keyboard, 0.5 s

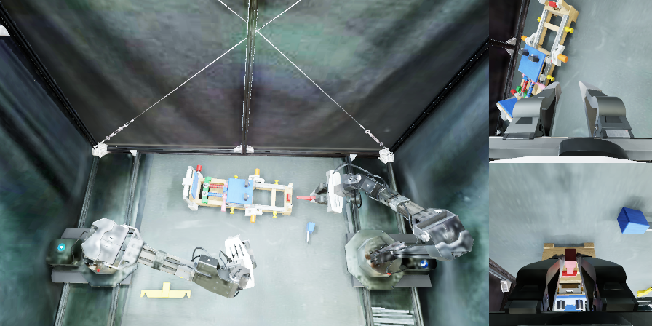R 290 1156 421, -51 86 3, -9 -2 -100, 13. L 44 1040 216, 19 78 59, 31 52 -79, 24. Camera 1236, 3 90 44, 100 -3 0

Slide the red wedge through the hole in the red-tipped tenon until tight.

R> a7 f10 w2 i1 x13
